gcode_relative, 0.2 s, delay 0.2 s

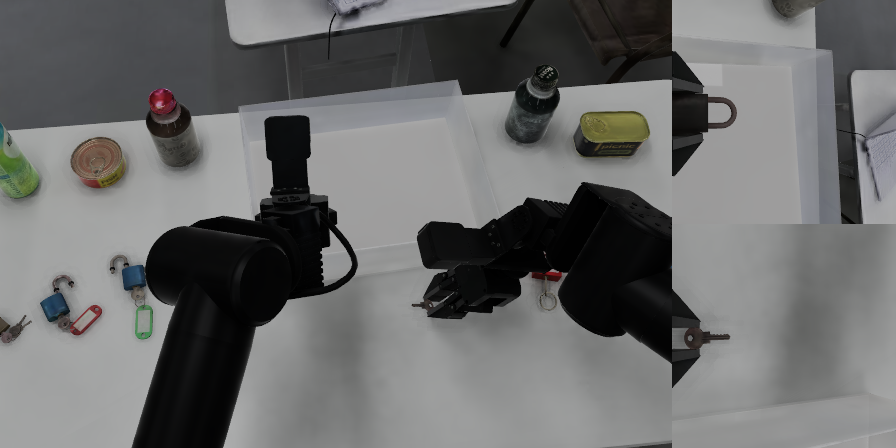R 461 -118 42, -1 47 -88, 100 5 1, 16. L 587 56 114, 66 -5 -75, -6 -100 1, 31. Camera 142 55 870, 48 -5 -88, -11 -99 0

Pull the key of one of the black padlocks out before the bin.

T1 G91 G1 X0.4 Y0.5 Z-1.8 A0.0 B0.0 C0.0 S0.8
T2 G91 G1 X17.6 Y0.2 Z-28.1 A0.2 B0.0 C-0.1 S18.4
